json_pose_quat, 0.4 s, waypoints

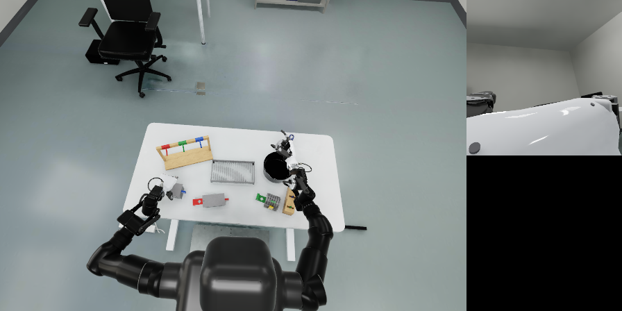R 636 -180 211, 46 67 58, 87 -45 -17, 98, tips -48 75 191, -48 202 174, -63 128 153, -84 130 144, -104 131 134. L 386 325 38, -2 -30 -95, 100 -8 0, 93, tips 38 94 193, 34 205 181, 56 130 159, 76 134 150, 96 137 141. Camera 67 10 1147, 43 2 -90, 7 -100 2
{"right": {"position": [0.636, -0.180, 0.211], "rotation": [0.495, -0.424, -0.168, -0.740], "gripper": 0.098, "thumb": [-0.048, 0.075, 0.191], "index": [-0.048, 0.202, 0.174], "middle": [-0.063, 0.128, 0.153], "ring": [-0.084, 0.130, 0.144], "little": [-0.104, 0.131, 0.134]}, "left": {"position": [0.386, 0.325, 0.038], "rotation": [0.105, 0.727, 0.669, -0.112], "gripper": 0.093, "thumb": [0.038, 0.094, 0.193], "index": [0.034, 0.205, 0.181], "middle": [0.056, 0.130, 0.159], "ring": [0.076, 0.134, 0.150], "little": [0.096, 0.137, 0.141]}}

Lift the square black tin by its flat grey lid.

{"right": {"gripper": 0.080, "thumb": [-0.050, 0.084, 0.194], "index": [-0.051, 0.196, 0.179]}, "left": {"position": [0.386, 0.329, 0.003], "rotation": [0.109, 0.721, 0.675, -0.113]}}
